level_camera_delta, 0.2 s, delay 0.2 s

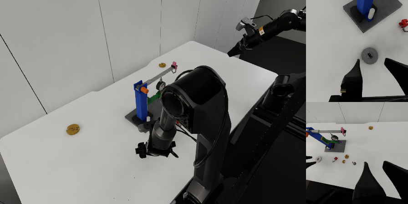R 347 406 737, -56 76 33, 60 9 79, 39. L 2 641 401, -10 87 49, 98 0 21, 71. Camera 686, 0 69 72, 100 0 0

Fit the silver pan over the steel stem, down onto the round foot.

R500500500500500500501 L501514507500501500501
